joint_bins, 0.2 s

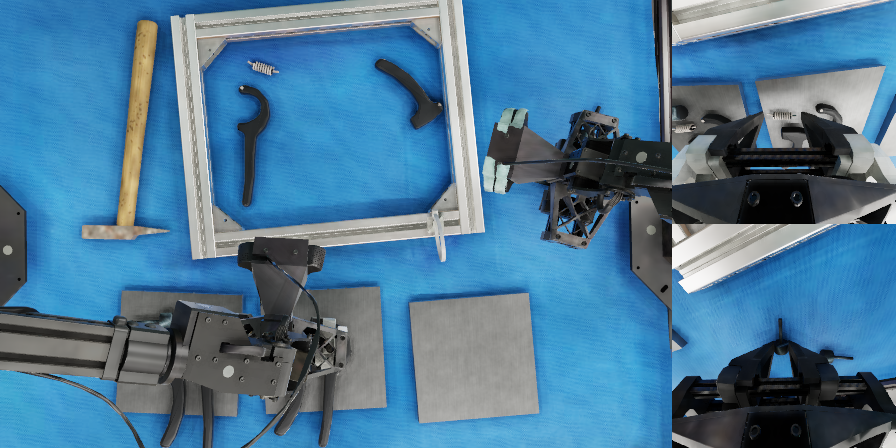R joints -19 -7 62 0 35 -4, 65 -286 14, 0 -1 -100, 96 -27 0, 17. L joints -15 25 10 -1 55 -101, -114 58 25, 0 2 -100, -7 -100 -2, 53. Camera 1 -3 836, 2 -1 -100, -2 -100 1

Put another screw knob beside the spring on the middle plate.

127 110 122 129 148 127 0 128 120 125 129 137 129 166
